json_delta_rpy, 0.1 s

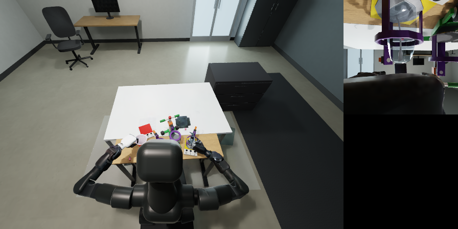R 446 -205 139, 91 23 -34, -25 97 0, 64, tips -55 81 168, -60 161 179, -50 91 113, -69 94 108, -86 95 101. L 398 250 160, 20 -20 -96, 76 -59 28, 5, tips -4 123 149, -3 155 158, 16 107 102, 27 112 103, 43 113 105. Camera -95 -35 1141, 63 1 -78, 2 -100 0

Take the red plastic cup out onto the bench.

{"right": {"grip": 0.75}, "left": {"position": {"x": 1.0, "y": 13.2, "z": -9.1}, "rotation": {"roll": -0.1, "pitch": -0.3, "yaw": 2.3}, "grip": 0.02}}
